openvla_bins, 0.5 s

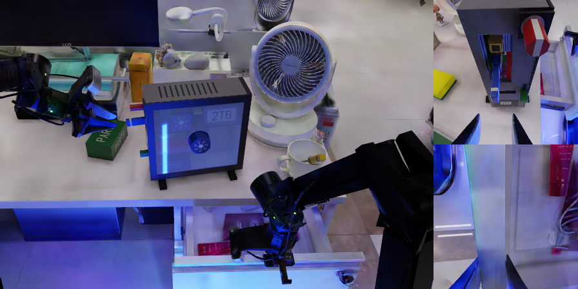R 120 249 860, -6 68 73, -6 -74 67, 20. L -232 -53 873, 83 24 49, 24 64 -73, 28. Camera 699, 5 -77 -64

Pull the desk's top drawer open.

130 147 104 120 128 128 44 128 128 128 128 128 128 81
